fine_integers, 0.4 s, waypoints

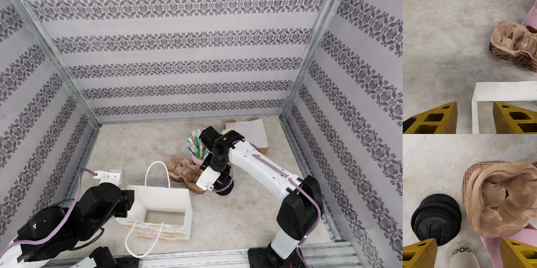R 280 -89 166, 6 19 -98, 55 81 19, 52. L 180 206 273, 71 -11 -70, -13 -99 2, 30. Camera -65 -38 849, 63 -2 -77, -5 -100 -2
27975,-8852,16558,9145,29823,3112,5202,18040,20573,27288,28275,-1697,11854,3028

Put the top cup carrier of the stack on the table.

30128,-3438,16138,8770,29849,2929,5110,19326,23704,29256,28562,-1914,11625,3026
